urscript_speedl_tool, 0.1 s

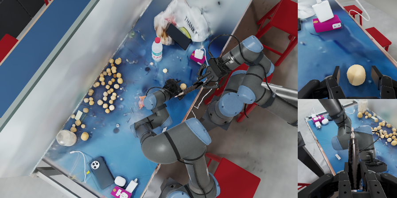R 213 1080 361, -66 67 -35, -47 0 88, 24. L 181 1377 458, 65 57 50, 61 0 -79, 59. Camera 1413, -2 96 26, 100 2 0

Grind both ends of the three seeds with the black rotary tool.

speedl(in_tool([0.000, 0.000, 0.000, 0.00, 0.00, 0.00]), a=5) # right
rq_move(254) # right
speedl(in_tool([-0.006, 0.000, 0.012, 0.00, 0.00, 0.00]), a=5) # left
rq_move(86) # left
